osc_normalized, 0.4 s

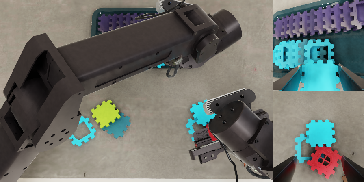R 173 -152 50, 47 16 -87, 33 -94 0, 65. L 351 -29 53, 49 29 -83, -1 -94 -33, 52. Camera -9 12 701, 37 0 -93, 0 -100 0

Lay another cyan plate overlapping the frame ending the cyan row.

[0.001, -0.002, 0.003, -0.004, 0.000, 0.015, -0.47, -0.003, -0.001, 0.004, 0.000, 0.000, 0.000, 0.08]
